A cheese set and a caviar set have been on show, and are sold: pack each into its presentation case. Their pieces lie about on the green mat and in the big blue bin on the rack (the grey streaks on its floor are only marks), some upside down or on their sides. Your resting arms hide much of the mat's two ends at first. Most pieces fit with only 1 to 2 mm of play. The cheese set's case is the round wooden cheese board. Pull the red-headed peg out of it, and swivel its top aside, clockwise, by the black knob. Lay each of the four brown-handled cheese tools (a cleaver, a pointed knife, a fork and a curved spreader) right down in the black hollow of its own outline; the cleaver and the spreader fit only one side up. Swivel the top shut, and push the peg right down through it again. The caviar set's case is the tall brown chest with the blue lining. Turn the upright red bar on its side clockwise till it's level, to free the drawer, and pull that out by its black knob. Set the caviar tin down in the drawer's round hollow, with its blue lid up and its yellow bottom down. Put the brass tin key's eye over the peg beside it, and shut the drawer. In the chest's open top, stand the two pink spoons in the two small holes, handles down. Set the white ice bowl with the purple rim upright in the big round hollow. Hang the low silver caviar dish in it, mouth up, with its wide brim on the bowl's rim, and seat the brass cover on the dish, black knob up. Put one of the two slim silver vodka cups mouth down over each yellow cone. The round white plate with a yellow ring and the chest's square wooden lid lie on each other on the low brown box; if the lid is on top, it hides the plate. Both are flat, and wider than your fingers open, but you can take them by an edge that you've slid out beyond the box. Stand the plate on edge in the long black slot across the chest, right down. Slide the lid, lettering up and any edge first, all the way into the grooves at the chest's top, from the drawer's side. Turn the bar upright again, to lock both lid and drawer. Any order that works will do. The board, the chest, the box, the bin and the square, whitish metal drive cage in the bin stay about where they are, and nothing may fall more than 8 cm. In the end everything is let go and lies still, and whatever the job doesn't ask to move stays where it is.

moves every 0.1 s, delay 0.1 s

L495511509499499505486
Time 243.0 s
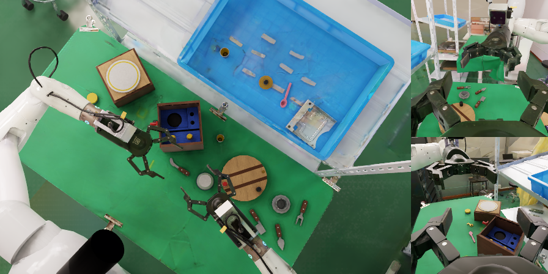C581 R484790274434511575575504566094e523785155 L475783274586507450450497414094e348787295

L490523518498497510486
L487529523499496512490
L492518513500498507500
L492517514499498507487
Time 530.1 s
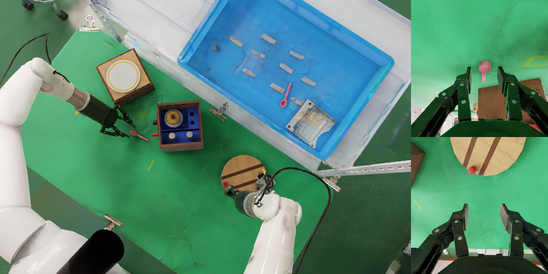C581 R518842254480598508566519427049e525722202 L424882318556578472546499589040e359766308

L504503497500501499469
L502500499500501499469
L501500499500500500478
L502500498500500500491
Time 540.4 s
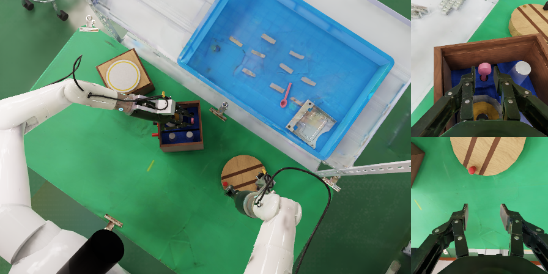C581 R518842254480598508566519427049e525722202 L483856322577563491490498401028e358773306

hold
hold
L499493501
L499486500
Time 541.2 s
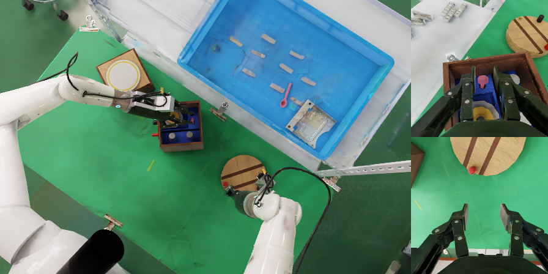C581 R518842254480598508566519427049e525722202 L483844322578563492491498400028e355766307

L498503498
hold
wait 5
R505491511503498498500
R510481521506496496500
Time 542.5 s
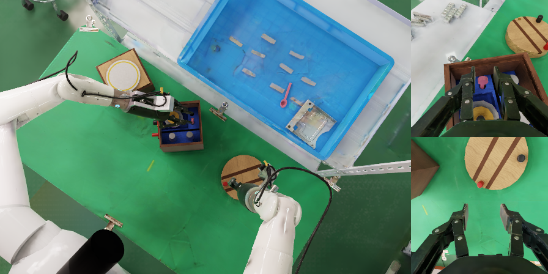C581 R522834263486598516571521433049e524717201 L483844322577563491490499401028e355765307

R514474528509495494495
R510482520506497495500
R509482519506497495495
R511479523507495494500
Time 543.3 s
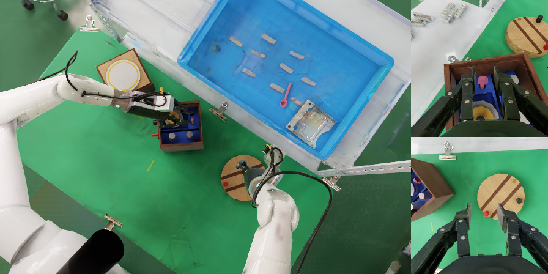C581 R530817281497594534582522446040e522711198 L482843321576564490488499401028e356764308

R520459544513493488493 L506465478508515508500
R520460543513493488493 L504468476509516509500
R520459543513493487492e499497498 L504469476510515509506
R520459543513494487495 L504468477510514509506
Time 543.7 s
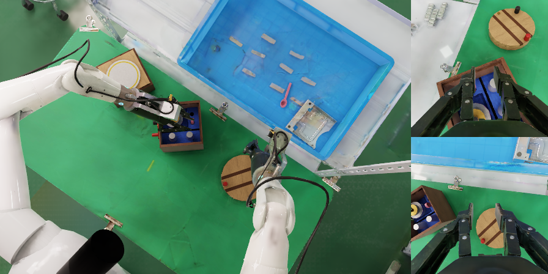C581 R538801298508586550589516458034e520708196 L483831312565574484469507405029e365750311

R519470537510496489500 L503473479509512508507
R517480532508497491500 L503478484508509507500
R515484531508497491500 L502481485508509506500
R509491521505498494500 L502487489505506504500
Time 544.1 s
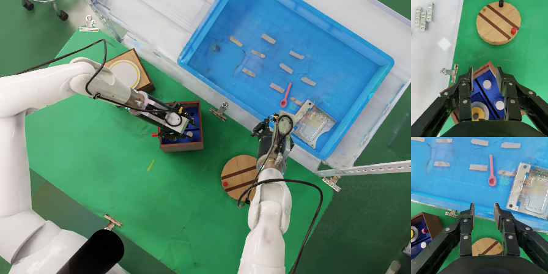C581 R546789313517576563593508465030e520708197 L484820305554583484453514413036e375737311

R509506518503499495500 L502487489506505504500
R514518522503499494500 L501483488508506505500
R514523523503499494500 L504478484508508505500
R508516516502499496500 L501487490506505504500
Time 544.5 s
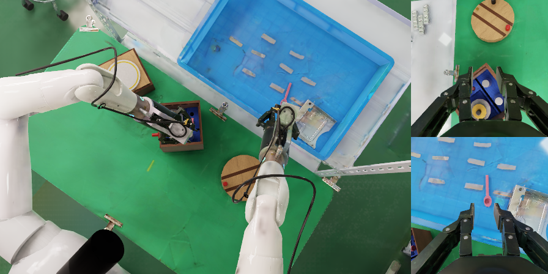C581 R552791322522570568594503466030e520711200 L484814300547587488445518418036e382728309

R505516512501499497500e504514509 L502490491505504503500
R505516510e504514508 L501491492505504503500
R505519508500500498500 L502490492504503502500
R504514507 L501492494504502502500
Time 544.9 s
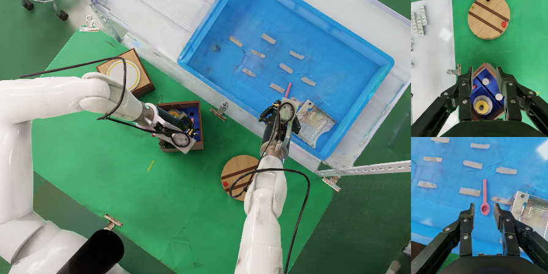C581 R555798326525568569594500466030e522715204 L485809297543590492440522423036e388721306

R501511506501499498500 L501494494503502502500
R502509505 L502495495502502501500e507497497
R501508504 L501496496502502501500
R502507504500500499500 L502495496
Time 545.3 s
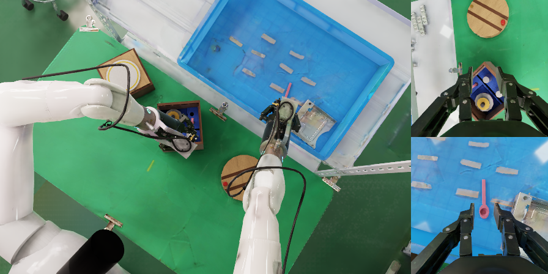C581 R556802329526567570594499466030e522718206 L485807296540591495438523425036e390718304

R501507505 L502495495502502501500
R501507504500500498500 L503494495
R501505503 L502496496
R498502502e503506500 L502498498
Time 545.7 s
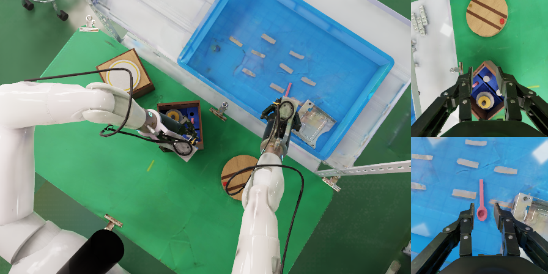C581 R557804330528566570594497465030e522719207 L485805295539592496436524427036e392716303

R498501502e503506499 L502499498
R501503498 L502499498
R501503498 L502499497
L501499497
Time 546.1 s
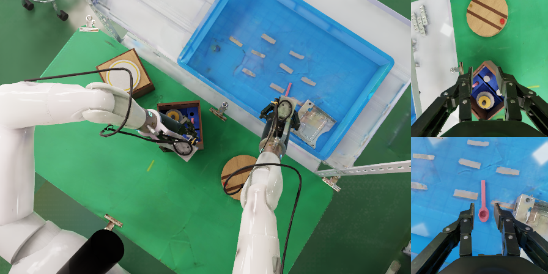C581 R557804330528566570594497466030e522720207 L485805295539592496436524427036e392716303

L501499498
hold
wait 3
R503507509
R506515517
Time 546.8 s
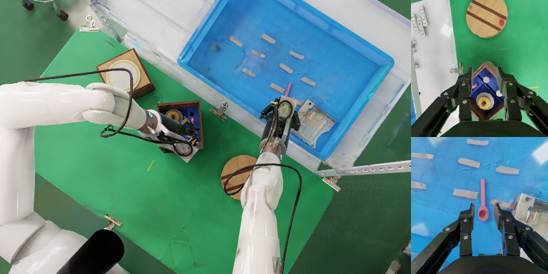C581 R558805331528566570594496466030e522721208 L485805294539592496436524427036e392716303

R503520518
R501518517
R499510511
R497505504500499501470e501508502
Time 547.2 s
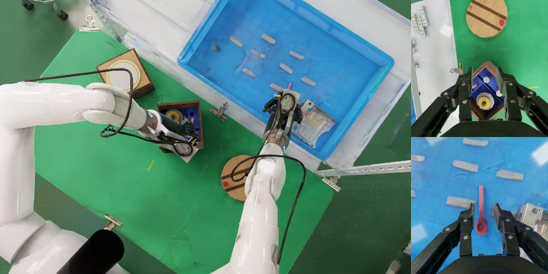C581 R560810337528566570594496466030e521727214 L485805294539592496436524427036e392716303

R498501501501499501470e502504499
R502501499500501501481
R501501499500501500495
R500501499499500500495
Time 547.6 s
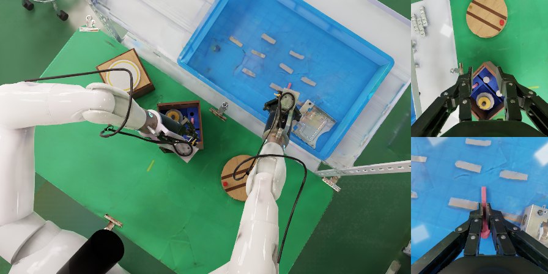C581 R560811338527566571594498466006e521729214 L485805294539592496436524427036e392716303

R499501500500499500495
R497485497
R496470494
R500472498
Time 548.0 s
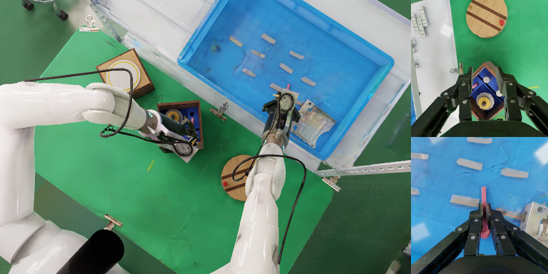C581 R559809336526566570594497467006e521727214 L485805294539592496436524427036e392716303

R501486501
R500498500
R500497501
R500497501
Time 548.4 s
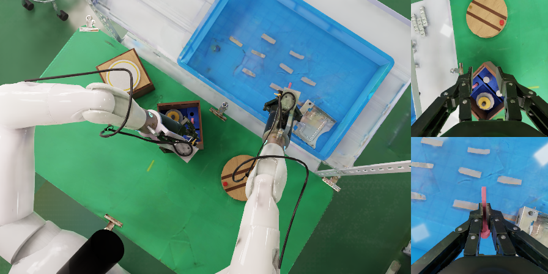C581 R559804336527566570594497467006e521724212 L485805294539592496436524427036e392716303

R501497501
R500498501
hold
hold
hold
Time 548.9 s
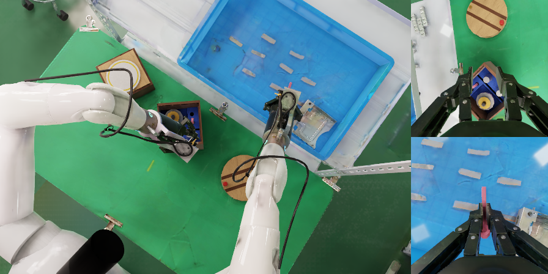C581 R559803336527566571594498467006e521724212 L485805294539592496436524427036e392716303

hold
R498485499501500501495
R496470498503500503495
R497460498504500503495
R500476497502501502495
R489487490500500506495
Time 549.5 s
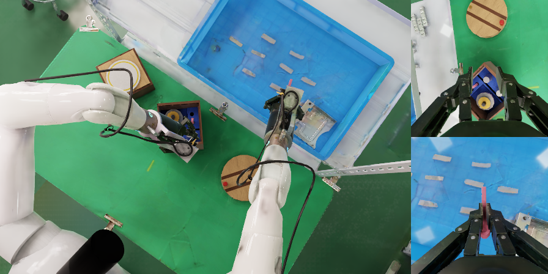C581 R557793336525564573594501467006e522720209 L485805294539592496436524427036e392716303

R476492482498498510495
R472488480498497511495
R484492487499499507495
R484497486498499507494
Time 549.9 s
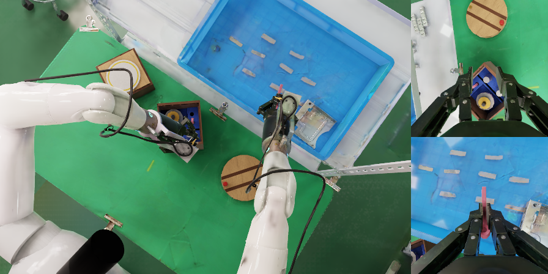C581 R549789330515568572595511470006e523718204 L485805294539592496436524427036e392716303

R475500481497497509494
R470499479497497511494
R482499486498498507494
R481499486498498507494
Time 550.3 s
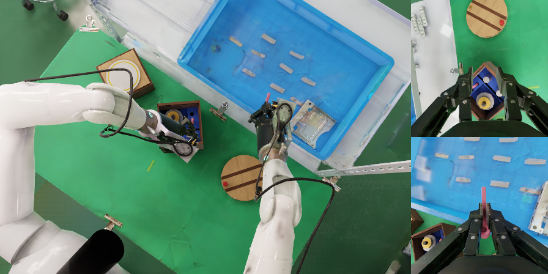C581 R539789323504572569594521472006e524717201 L485805294539592496436524427036e392716303

R475499482497497509494
R470500478497496510494
R481500486498498507494e505506493
R481502486498498507494
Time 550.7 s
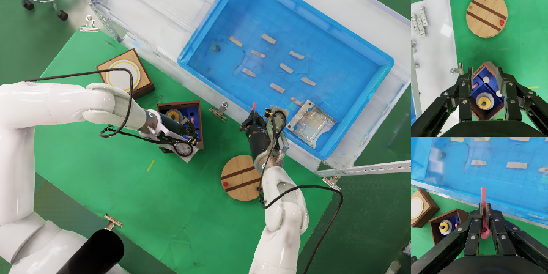C581 R529789316493574567592531475006e525717198 L485805294539592496436524427036e392716303

R475506482497497510494
R469507478497497512494
R481504487498498507494
R482508489498499509494
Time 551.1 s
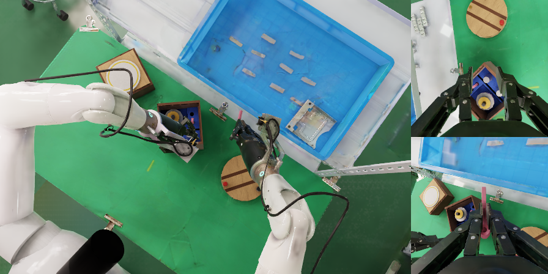C581 R519790310481575564588541478006e527720195 L485805294539592496436524427036e392716303

R474513488498499513494
R474516486497499513494
R476519488497500513494
R475522491498500515494
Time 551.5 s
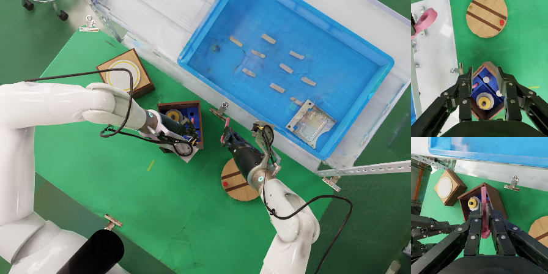C581 R509795305468573561581554478006e529725194 L485805294539592496436524427036e392716303

R481520492498501513494
R483522494497502513494 L493499509498500505500
R479525496497503515494 L486497517495499509500
R483524497498502512494 L487498514495498508500
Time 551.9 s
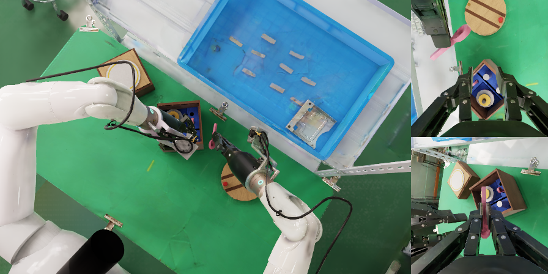C581 R501803303456567559569568475006e532733193 L483804297536593494435520427036e395715302

R484524497498503512494 L493501505497499505500e512493492
R483523498498504513494 L498502500e504492494
R484525495497503512494
R491514498498502507494
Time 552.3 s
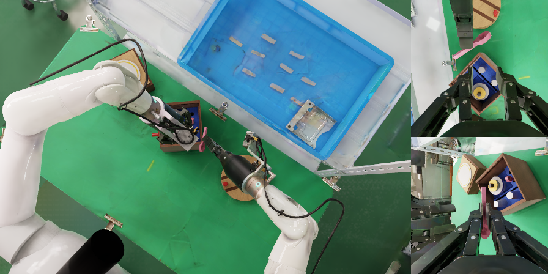C581 R494812301447561559556577470006e533743192 L481804299530595491435513425036e400713299

R493511499498502505494
R492510500499502506494
R491512498498502506494
R494511498498502505494 Le497493498
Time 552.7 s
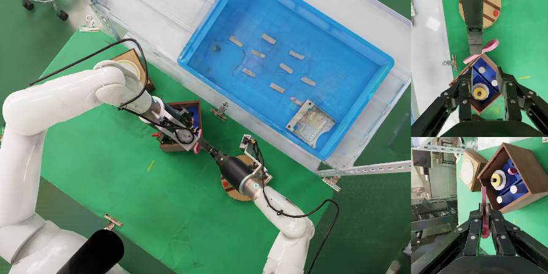C581 R490817301444558559548581467006e534748192 L481804299530595491435514425036e400713299

R495508499499501504494 Le497493497
R496507499499501504494
R495506499499501503494
R493507499499501503494
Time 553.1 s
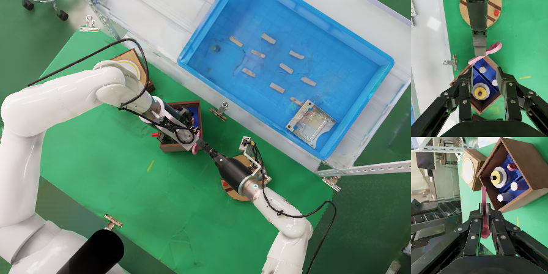C581 R488820300442556559543583465006e534751192 L481804299530595491435514425036e400712298

R494507499499501504494
R498504499487512515494
R499502500475523526494
R498500500472526529494 Le497494498
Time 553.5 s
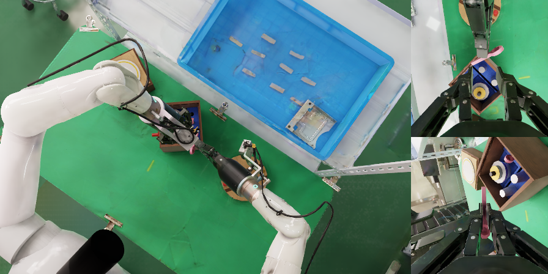C581 R487822299441554559524582448006e534753192 L481804299530595491435513425036e400712298

R500499501472526528494 Le497494497
R500498501472526528494
R500498502473526528494e500498498
R499498501473526528494e500498498
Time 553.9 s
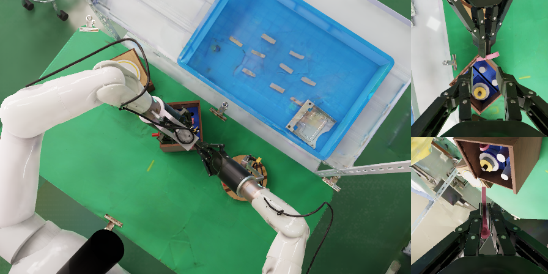C581 R486822299441555559466550420006e534750192 L481804299530595491435514425036e400710297

R500501500472526528494
R501500501484515516494
R501498502497504504494
hold
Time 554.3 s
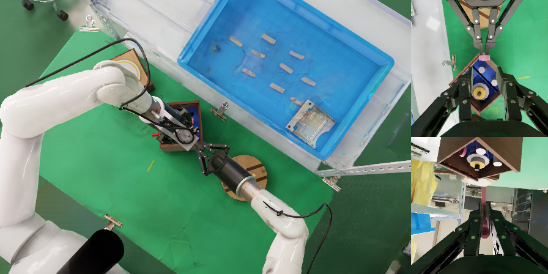C581 R485822299441555559435511425006e534749192 L481804299530595491435513425036e400710297

hold
hold
L503508499
L505515498
L504517499
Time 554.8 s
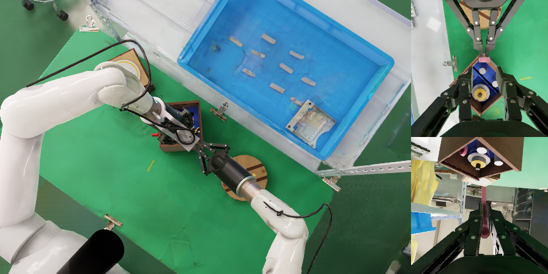C581 R485822299441555559435511425006e534749192 L482805299530595491435514426036e400711297

L503513500501500501500
L502510500
L502509499
L502508500
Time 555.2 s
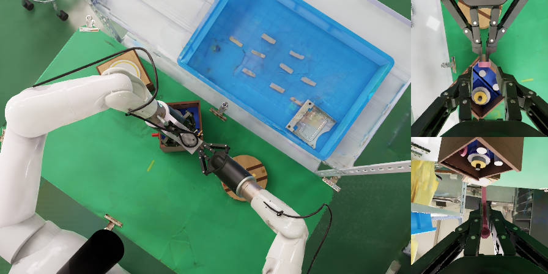C581 R485822299441555560434511425006e534749191 L483810298530595492434514426036e402713298

L502508499
L502508499
L501508500
L500505500500499500473
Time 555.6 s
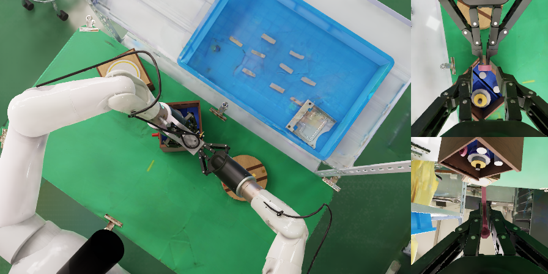C581 R485822299441555560434511425006e534749191 L484813298530595492434514426036e402714298

L500502500500499500473
L499500501500500500481
L499500502500500500491
L499500501500500500491
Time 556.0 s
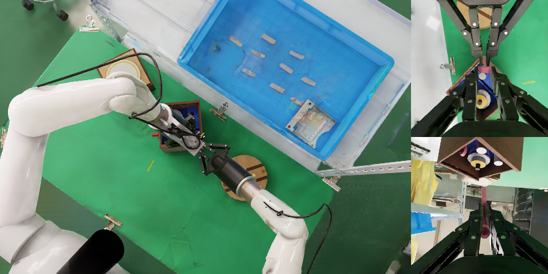C581 R485822299441555559434511425006e534749191 L485814297530595492435514426019e402714298

L499500501500499500491
hold
hold
hold
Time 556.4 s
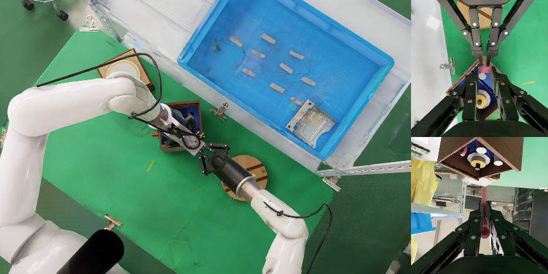C581 R485822299441555559434511425006e534749191 L485814297530595492435514425019e402714299

hold
R500500500500500500524
R500500500500500500524
R500500500500500500519
R500500500500500500505
hold
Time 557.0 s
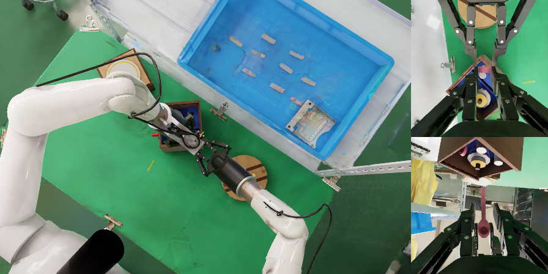C581 R485822299441555559434511425028e534749191 L484814298530595492435514425019e402714299

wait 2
R504496495
R509492491
R516485485
R520481480
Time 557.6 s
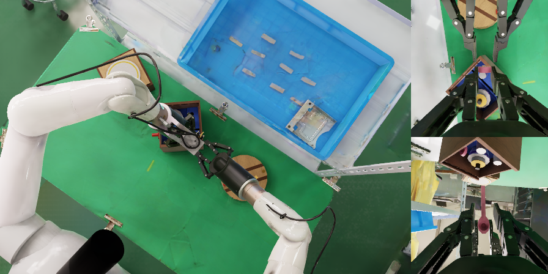C581 R488820297441555559434510425029e534748190 L484814298530595492435514425019e402714299

R513487487e501486494
R505495495e500490499
R499496501
R498498502
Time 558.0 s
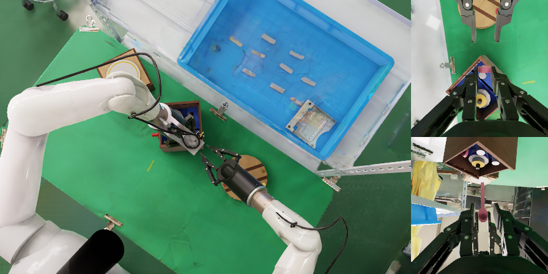C581 R493816292441555560434510425029e535744187 L484814298530595492435514425019e402714299

R498499501
R498499501
hold
hold
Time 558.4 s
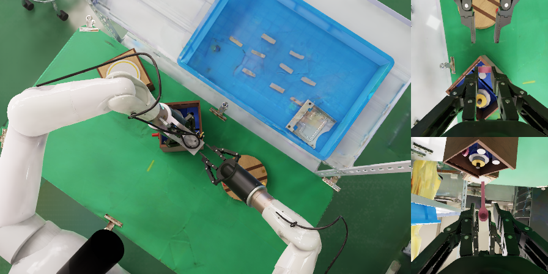C581 R492816292441555560434511425029e534744187 L484814298530595492435514425019e402714299

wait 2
R505505493501495493500 L499504507499493500490
R509510485501491486500 L499507515498485501490
R511512482500489483500 L498509521498481501490
R511511482501488483500 L498509521498481500490
R511511482501488484500 L497509520498482500490
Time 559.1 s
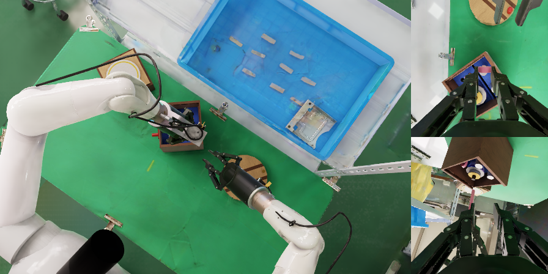C581 R496820287445564553448523418029e534740188 L484817303530595496453511413019e401714299

R511512481500488485500 L497508521499482500490
R511512481499487485500 L498508520499482499490
R511512481499487485500e496484507 L498509520498482499490e494508506
R511512481499486486500 L497509521498482499490e495509507
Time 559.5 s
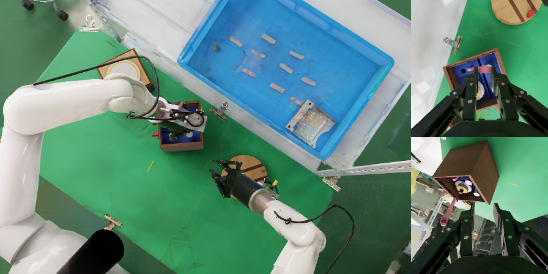C581 R501825279452576544470533411029e533735189 L484820310531595501478508403019e399714300

R512511482499486486500 L497509520498482499490
R512512481498486487500 L498509520498482498490
R511512480498485487500 L497510521499482498490
R512513480497485487500 L496510520499482498490
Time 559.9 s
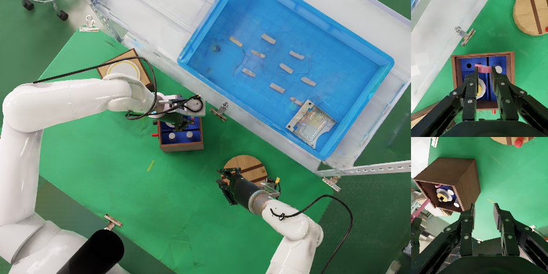C581 R506830272460585534496535407029e531730192 L484823318532595507505505400019e397716301

R512513480497484488500 L497509520498482498490
R511513481497484489500 L497513521498482497490e496510506
R512513480496485489500 L497518522499482497490e496513507
R511511481496485490500 L498526514499489498490
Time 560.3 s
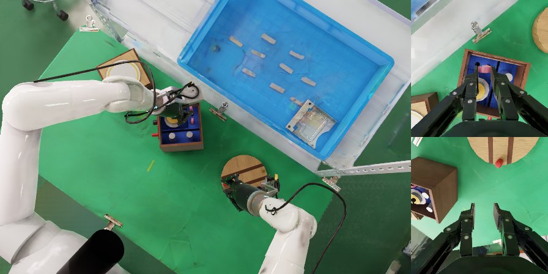C581 R511835264468592523522531407029e529727196 L483828327533594513533501406019e396718302

R509509484497487492500 L500527508500495499490
R507508487497490494500 L497527504500497500490
R505505493498494497500 L499514503
R504504494498495497500 L499512501
